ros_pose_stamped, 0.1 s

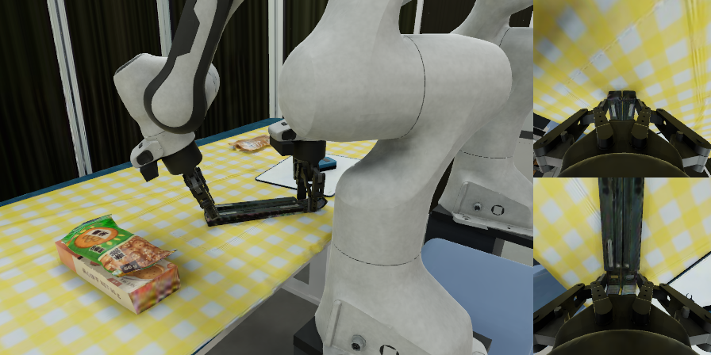R 296 -17 17, -1 0 -100, 85 -53 -1, 58. L 414 176 33, -21 -34 -92, 85 -53 0, 55. Camera -184 667 412, 61 -69 -38, -75 -66 0
right_pose: {position: {x: 0.2961, y: -0.0168, z: 0.0171}, orientation: {x: -0.874, y: -0.486, z: 0.003, w: 0.001}}
right_gripper: {position: 0.0576}
left_pose: {position: {x: 0.4136, y: 0.1759, z: 0.0333}, orientation: {x: 0.856, y: 0.476, z: -0.177, w: 0.098}}
left_gripper: {position: 0.0546}

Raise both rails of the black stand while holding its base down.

right_pose: {position: {x: 0.2962, y: -0.0169, z: 0.0171}, orientation: {x: -0.874, y: -0.486, z: 0.003, w: 0.001}}
right_gripper: {position: 0.0173}
left_pose: {position: {x: 0.4101, y: 0.1733, z: 0.0559}, orientation: {x: 0.864, y: 0.481, z: -0.130, w: 0.070}}
left_gripper: {position: 0.0143}
